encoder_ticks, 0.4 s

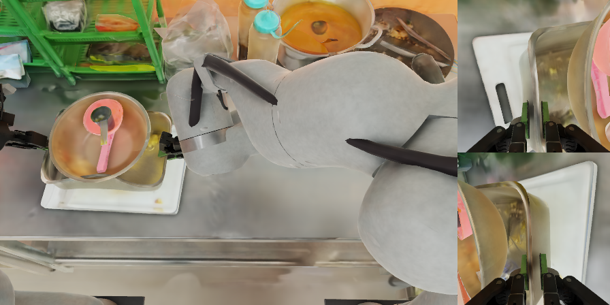R joints 27 17 24 -129 114 167 -54, 388 161 119, 19 67 -72, -5 -72 -69, 17. L joints -1 10 36 -139 -50 121 83, 412 450 108, 19 -58 -79, -21 -81 54, 18. Camera 2 -10 924, 43 3 -90, 1 -100 -2
2358,2243,2319,577,3341,3950,1430,17,2039,2160,2460,463,1479,3423,2988,18

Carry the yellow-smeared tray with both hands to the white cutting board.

2373,2261,2302,593,3400,3962,1366,0,2043,2183,2461,479,1468,3403,3004,0
